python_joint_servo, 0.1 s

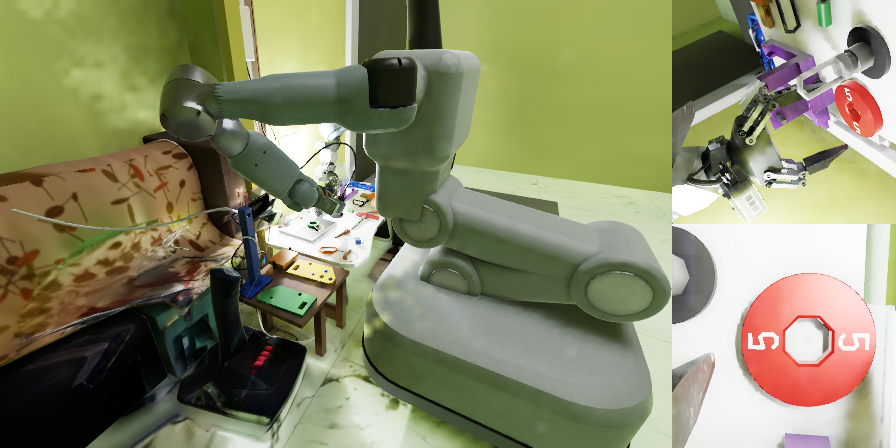R joints -148 -34 82 93 31 -13 -48, 424 -253 35, -3 26 -97, 99 11 0, 88. L joints 155 55 -69 -117 43 18 -14, 295 -113 120, 14 -90 -42, 30 44 -85, 101. Camera -223 800 567, 44 -77 -46, -87 -49 -1
right.servo_j([-2.585, -0.586, 1.439, 1.621, 0.541, -0.234, -0.836])
right.gripper.move(0.088)
left.servo_j([2.699, 0.956, -1.202, -2.041, 0.758, 0.312, -0.241])
left.gripper.move(0.101)

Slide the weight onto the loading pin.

right.servo_j([-2.622, -0.607, 1.438, 1.598, 0.544, -0.225, -0.801])
right.gripper.move(0.087)
